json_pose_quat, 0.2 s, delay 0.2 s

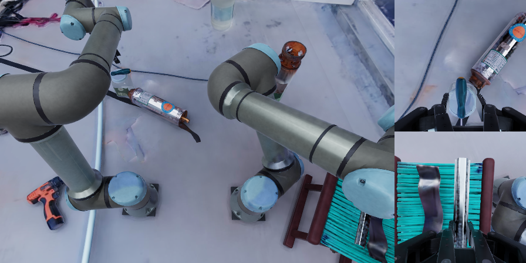R -55 -466 398, 2 -2 -100, 46 89 -1, 23. L 590 382 250, 4 -17 -98, -98 -22 0, 46. Camera -173 -19 979, 47 2 -88, 4 -100 0
{"right": {"position": [-0.055, -0.466, 0.398], "rotation": [0.010, 0.235, 0.972, -0.009], "gripper": 0.023}, "left": {"position": [0.590, 0.382, 0.250], "rotation": [0.055, 0.778, -0.622, 0.069], "gripper": 0.046}}

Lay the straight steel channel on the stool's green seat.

{"right": {"position": [-0.055, -0.466, 0.379], "rotation": [0.010, 0.238, 0.971, -0.008], "gripper": 0.000}}
